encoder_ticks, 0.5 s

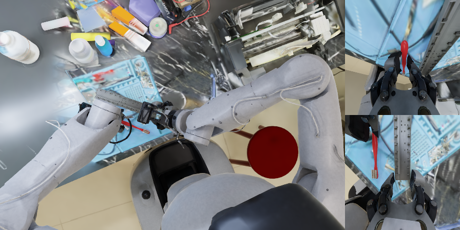R joints 9 -73 -42 -113 19 39 4, 327 43 33, 36 46 -81, 78 -63 0, 43. L joints -10 -50 33 -103 -117 51 21, 342 172 34, -7 -8 -99, 74 -67 0, 13. Camera 332 79 1039, -4 -10 -99, -35 -93 10
2150,1221,1571,760,2261,2493,2094,43,1933,1481,2428,877,715,2623,2292,13

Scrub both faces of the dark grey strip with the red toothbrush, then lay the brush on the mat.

2134,1214,1562,774,2254,2488,2085,0,1905,1445,2496,895,715,2572,2255,0
